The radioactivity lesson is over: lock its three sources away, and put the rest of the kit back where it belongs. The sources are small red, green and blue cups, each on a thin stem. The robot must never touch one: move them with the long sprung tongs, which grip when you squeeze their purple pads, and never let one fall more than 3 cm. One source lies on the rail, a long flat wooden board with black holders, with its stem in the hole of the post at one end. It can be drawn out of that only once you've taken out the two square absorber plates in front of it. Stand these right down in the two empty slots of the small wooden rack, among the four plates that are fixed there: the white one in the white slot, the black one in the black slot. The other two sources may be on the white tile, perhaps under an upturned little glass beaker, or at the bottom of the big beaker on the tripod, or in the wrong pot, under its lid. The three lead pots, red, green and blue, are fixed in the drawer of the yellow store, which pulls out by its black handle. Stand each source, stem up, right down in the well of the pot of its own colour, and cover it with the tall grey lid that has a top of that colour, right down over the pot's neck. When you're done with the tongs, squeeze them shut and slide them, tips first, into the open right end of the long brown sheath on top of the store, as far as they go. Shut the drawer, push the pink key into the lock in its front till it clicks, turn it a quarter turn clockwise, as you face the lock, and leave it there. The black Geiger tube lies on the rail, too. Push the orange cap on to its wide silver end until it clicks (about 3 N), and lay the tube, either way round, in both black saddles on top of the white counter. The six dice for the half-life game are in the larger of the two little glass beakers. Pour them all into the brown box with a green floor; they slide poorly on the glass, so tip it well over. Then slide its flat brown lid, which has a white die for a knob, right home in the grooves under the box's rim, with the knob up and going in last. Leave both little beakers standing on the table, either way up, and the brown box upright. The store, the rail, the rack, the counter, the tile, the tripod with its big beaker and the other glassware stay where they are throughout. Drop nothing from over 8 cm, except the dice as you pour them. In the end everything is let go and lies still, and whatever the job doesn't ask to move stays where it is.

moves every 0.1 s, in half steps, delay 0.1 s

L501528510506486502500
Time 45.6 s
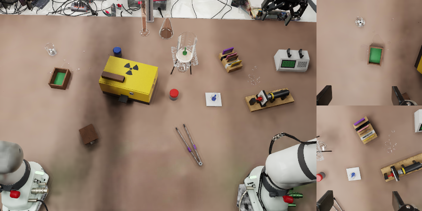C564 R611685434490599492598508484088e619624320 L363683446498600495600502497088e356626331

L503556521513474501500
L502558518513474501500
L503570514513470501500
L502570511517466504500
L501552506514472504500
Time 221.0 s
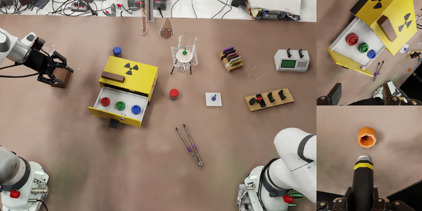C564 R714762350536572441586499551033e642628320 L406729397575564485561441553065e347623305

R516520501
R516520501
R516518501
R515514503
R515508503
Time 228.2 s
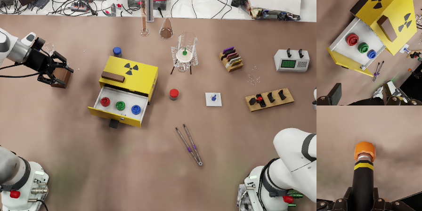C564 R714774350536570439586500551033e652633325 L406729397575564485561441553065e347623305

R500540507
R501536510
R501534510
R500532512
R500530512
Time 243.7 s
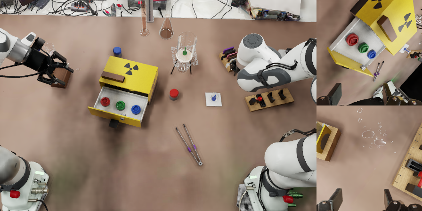C564 R603769421518598512568496427066e617627328 L406729397575564485561441553065e347623305

R413492451492478516500
R412492452492478516500
R409492453493478515500
R414492456493480515500
R435490468495484511500
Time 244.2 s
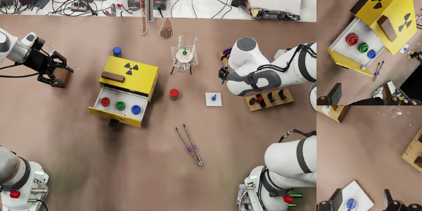C564 R587770411509599506579497438066e614626325 L406729397575564485561441553065e347623305

R448490473496488509500
R456490479497490508500
R458490480497490508500
R460488481497492508500
R465488484498494506500
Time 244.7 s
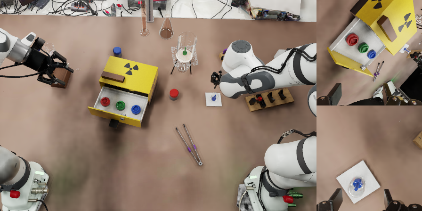C564 R578771405504600502584498446066e612626324 L406729397575564485561441553065e347623305

R470488488498496506500
R473488490500496504500
R475488491498496506500
R475488491498496506500
R475488491498498506500
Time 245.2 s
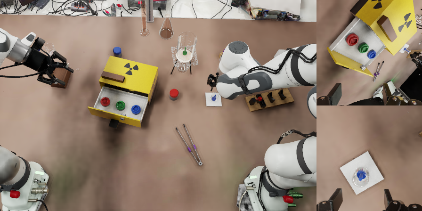C564 R574771403502600500586498449066e612626324 L406729397575564485561441553065e347623305

R479488496
R484486499
R487486501
R489486502
R489486502
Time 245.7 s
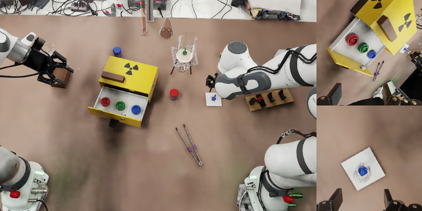C564 R572771401502600499587498451066e611626324 L406729397575564485561441553065e347623305

R489486502
R492486505
R495490504
R498494503
hold
